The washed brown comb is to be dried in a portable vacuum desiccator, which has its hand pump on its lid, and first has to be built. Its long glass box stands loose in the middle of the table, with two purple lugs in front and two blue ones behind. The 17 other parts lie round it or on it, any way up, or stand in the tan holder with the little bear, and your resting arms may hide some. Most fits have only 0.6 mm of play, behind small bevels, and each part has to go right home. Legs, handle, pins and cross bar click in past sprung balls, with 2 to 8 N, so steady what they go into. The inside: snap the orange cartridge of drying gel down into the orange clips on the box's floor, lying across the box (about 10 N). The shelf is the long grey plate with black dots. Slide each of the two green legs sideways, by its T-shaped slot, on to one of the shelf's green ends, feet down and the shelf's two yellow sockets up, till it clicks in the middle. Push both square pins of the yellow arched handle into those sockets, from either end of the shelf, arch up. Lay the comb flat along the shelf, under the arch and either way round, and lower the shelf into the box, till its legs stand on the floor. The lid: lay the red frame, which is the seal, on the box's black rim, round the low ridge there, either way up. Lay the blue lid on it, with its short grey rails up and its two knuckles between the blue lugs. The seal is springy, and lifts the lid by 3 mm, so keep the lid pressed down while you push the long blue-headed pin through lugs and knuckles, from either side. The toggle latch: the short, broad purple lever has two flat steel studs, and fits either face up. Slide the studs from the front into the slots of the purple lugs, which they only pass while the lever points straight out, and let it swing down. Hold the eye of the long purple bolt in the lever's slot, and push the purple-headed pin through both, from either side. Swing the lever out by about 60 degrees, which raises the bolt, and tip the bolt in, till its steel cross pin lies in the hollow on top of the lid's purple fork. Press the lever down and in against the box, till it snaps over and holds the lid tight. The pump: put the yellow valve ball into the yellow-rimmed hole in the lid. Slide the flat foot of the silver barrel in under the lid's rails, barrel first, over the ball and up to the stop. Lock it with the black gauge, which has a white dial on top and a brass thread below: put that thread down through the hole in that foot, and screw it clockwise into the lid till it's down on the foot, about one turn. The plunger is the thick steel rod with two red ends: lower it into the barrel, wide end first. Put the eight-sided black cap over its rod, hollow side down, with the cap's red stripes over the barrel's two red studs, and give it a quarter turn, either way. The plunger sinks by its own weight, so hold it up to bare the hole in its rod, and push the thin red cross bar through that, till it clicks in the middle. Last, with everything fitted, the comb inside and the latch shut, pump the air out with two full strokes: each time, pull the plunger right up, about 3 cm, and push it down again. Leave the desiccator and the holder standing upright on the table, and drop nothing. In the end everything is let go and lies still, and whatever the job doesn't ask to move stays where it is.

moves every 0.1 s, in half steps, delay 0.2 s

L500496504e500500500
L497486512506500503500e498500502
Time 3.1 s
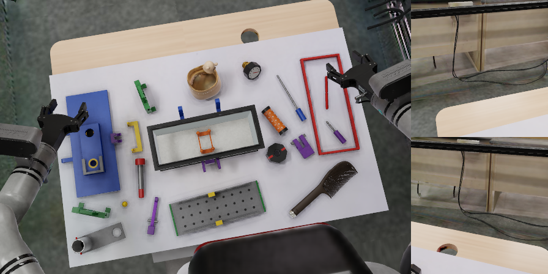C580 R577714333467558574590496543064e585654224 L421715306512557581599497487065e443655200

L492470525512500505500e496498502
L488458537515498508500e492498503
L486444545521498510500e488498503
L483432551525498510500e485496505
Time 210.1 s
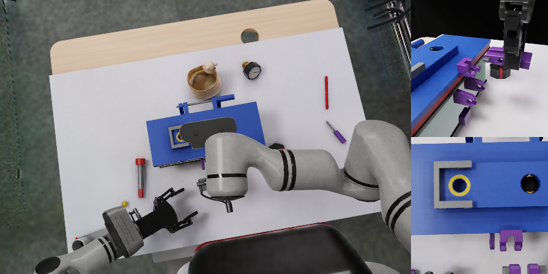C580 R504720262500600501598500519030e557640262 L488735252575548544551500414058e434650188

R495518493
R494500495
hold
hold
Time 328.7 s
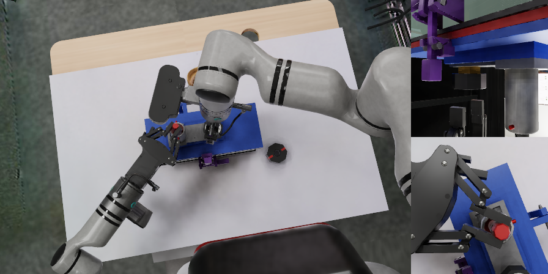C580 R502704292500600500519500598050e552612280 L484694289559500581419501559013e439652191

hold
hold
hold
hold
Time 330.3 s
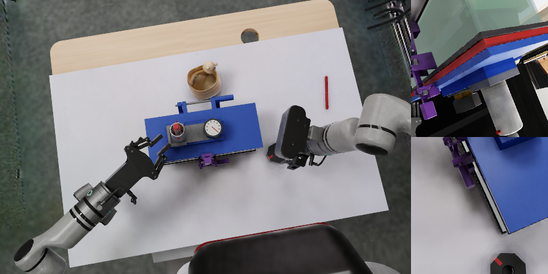C580 R551728282480598505522499598061e609622262 L477697282573508568441458569020e428649195

R494498501 L480518504543542576500
L478522500543542576500
L476522504543542576500
L478522504543542578500
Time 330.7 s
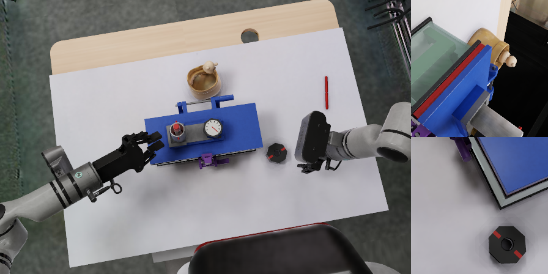C580 R557731281479598505524500597061e614622257 L474700284580532550497418557020e417642201

L475522506543540578500
L474520503545540577500
L471518505545542577500e467456511
L471516507545542577500e472460519
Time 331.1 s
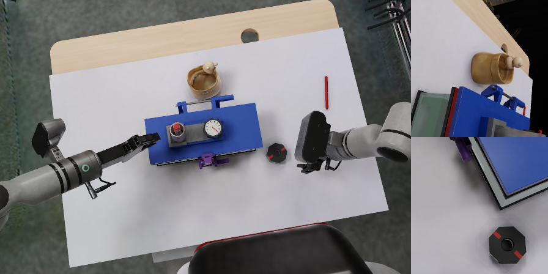C580 R557731281479598505524500597061e614622257 L471704284568560542557421521020e407633203

L481508508528526545500
L491500505511510515500
L494502501
hold
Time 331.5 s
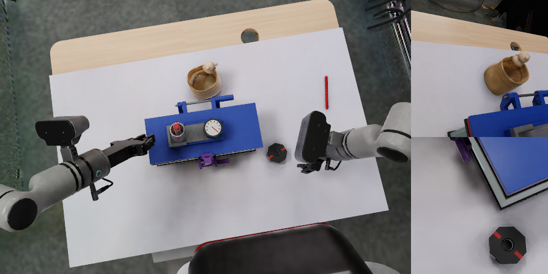C580 R557731281479598505524500597061e614622257 L467707285551574545585448490020e403626205

hold
hold
R470508503502500502500
R447516505502500504500
R452512501
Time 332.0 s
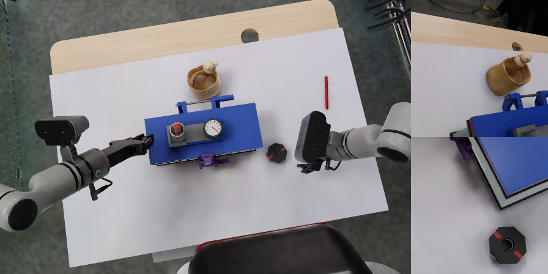C580 R556731281479598506524500597061e614622257 L467707286550574545585449489020e403626205

R464516503502498504500
R470520503
R470518501
R478512500
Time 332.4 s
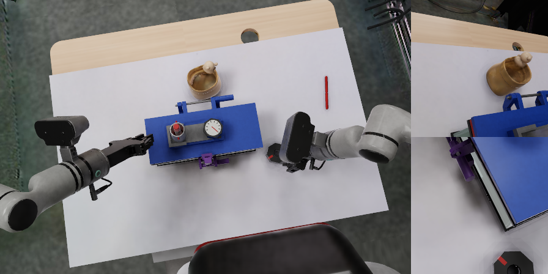C580 R548735282476597507524499597061e609627258 L467707286550574545585449489020e403626205

R488514501
R494518499
R494516499
R492512499
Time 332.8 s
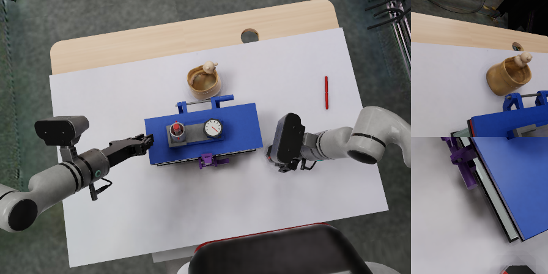C580 R545738282476597507524499597061e606630258 L467707286550574545585449489020e403626205

R494510501
R494512501
R494512499
R494510497
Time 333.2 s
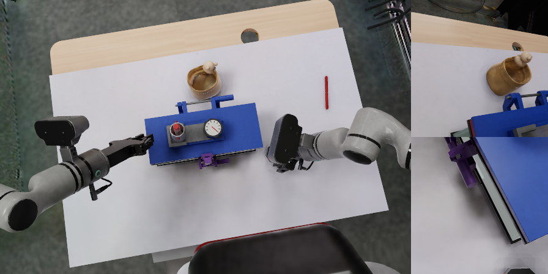C580 R544740282476597507524499597061e604632258 L467707286550574545585449489020e403626205

R496506500500500502460
R498502500500500502460
R500502498500500500460
R502502498500500498460
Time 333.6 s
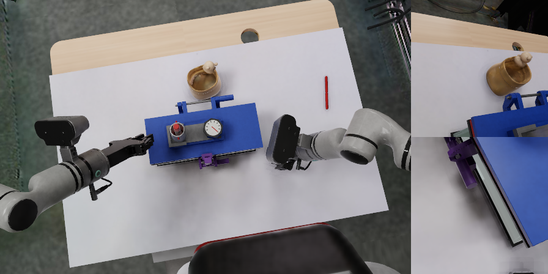C580 R543742283475597507524499597048e603632258 L467707286550574545585449489020e403626205

R502502498500500500460
R500502498498500500460
hold
hold
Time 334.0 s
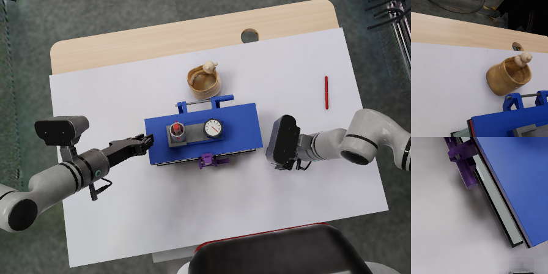C580 R543742283474596507524499597048e604633258 L467707286550574545585449489020e403626205

hold
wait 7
R502472498 L545494470513508507500
R502442498 L590490440527516517500
R501404508 L612488426532522521500
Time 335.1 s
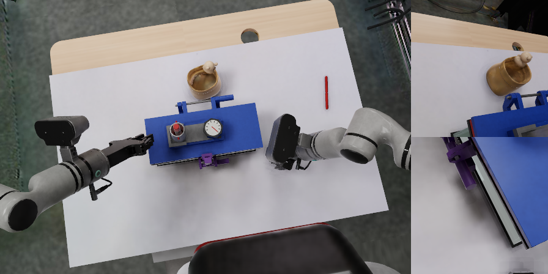C580 R543741282475597506524500597048e604631259 L468707285549574546586451488020e404628203

R505384507 L605488432532518521500
R505376509 L564492462517508510500
R507376507 L519498492
R507376507 L496500504
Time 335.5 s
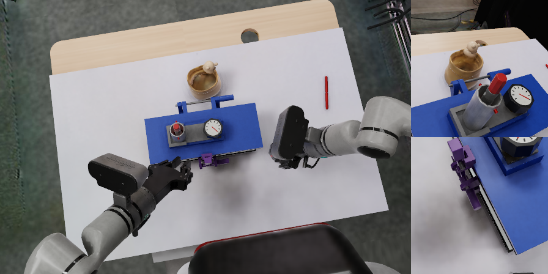C580 R542721281474596505524501597048e610622261 L488704271546570554588468466020e417639187

R508378505 L498500502
R495380506502492498490 L498500504
R485380507502488498490
R441412512502466496490
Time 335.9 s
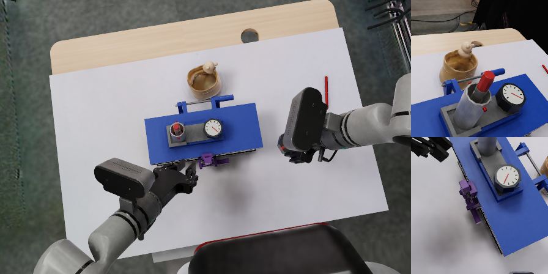C580 R542695282474597505523501597048e613607266 L489704271546570555589468466020e419641184

R406448515503444494490
R376474512500434498490
R372492510500434498490
R369500507498434498490
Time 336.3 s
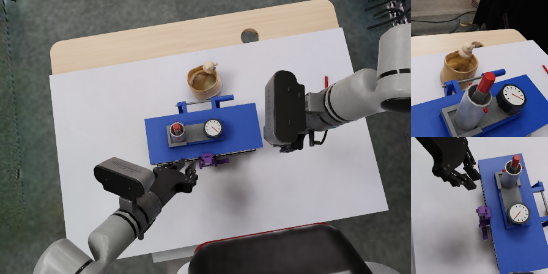C580 R529680285477597499494499600048e600597277 L489704271546570555589468466020e419641184

R369498505496432500490
R369500503496434502490
R371502502496434504490
R392528498496444504490
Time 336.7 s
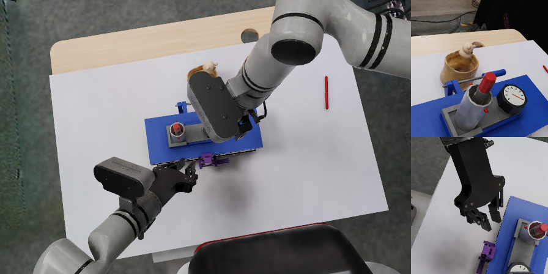C580 R504679289481597488446500584048e570599284 L489704271546570555589468466020e419641184

R410558495496458502490
R453542491496478500490
R481516484498494498490e460508476
R497502494
